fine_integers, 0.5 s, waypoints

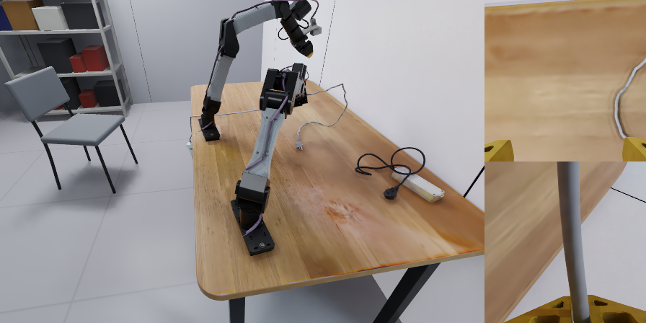R 423 222 160, 57 67 -47, -1 57 82, 5. L 480 314 330, 65 0 -76, -11 -99 -10, 55. Camera -176 -779 585, 25 78 -57, 95 -30 1
42307,22186,16013,3615,22814,11904,490,47968,31414,33040,-28911,2038,-10660,5494

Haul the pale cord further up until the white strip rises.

42305,22174,15995,3616,22815,11902,0,38359,43540,30328,-28995,-7237,-7795,5546
